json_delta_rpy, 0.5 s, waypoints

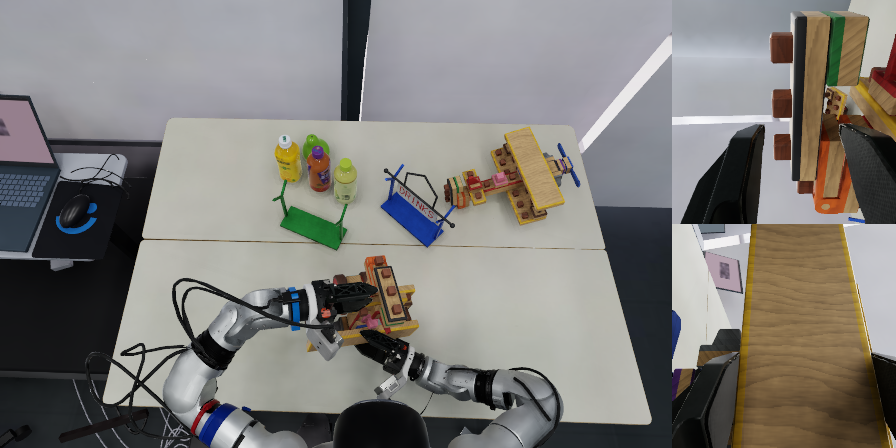R 229 15 148, 40 91 14, 9 -19 98, 63. L 254 10 356, 20 -96 -21, -12 19 -97, 37. Camera 41 49 1048, 44 2 -90, 2 -100 -2

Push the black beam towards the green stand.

{"right": {"position": {"x": -0.1, "y": 0.0, "z": 0.0}, "rotation": {"roll": 0.1, "pitch": 0.0, "yaw": 0.0}, "grip": 0.59}, "left": {"position": {"x": 7.7, "y": -28.0, "z": -1.3}, "rotation": {"roll": -1.0, "pitch": 3.2, "yaw": 0.6}, "grip": 0.38}}
